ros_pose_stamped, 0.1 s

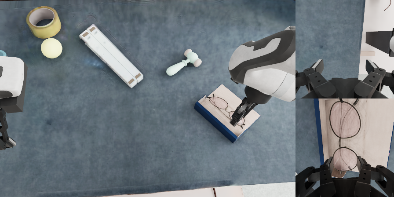R 418 -331 43, -19 24 -95, 58 -76 -30, 46. L 337 255 307, 1 -2 -100, -100 -1 -1, 85. Camera 62 -5 865, 48 -5 -88, -10 -99 0
right_pose: {position: {x: 0.4177, y: -0.3308, z: 0.0430}, orientation: {x: -0.936, y: -0.318, z: 0.050, w: 0.146}}
right_gripper: {position: 0.0464}
left_pose: {position: {x: 0.3370, y: 0.2552, z: 0.3069}, orientation: {x: 0.710, y: -0.705, z: 0.009, w: 0.005}}
left_gripper: {position: 0.0849}

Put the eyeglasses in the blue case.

right_pose: {position: {x: 0.4173, y: -0.3299, z: 0.0348}, orientation: {x: -0.936, y: -0.318, z: 0.047, w: 0.145}}
right_gripper: {position: 0.0064}
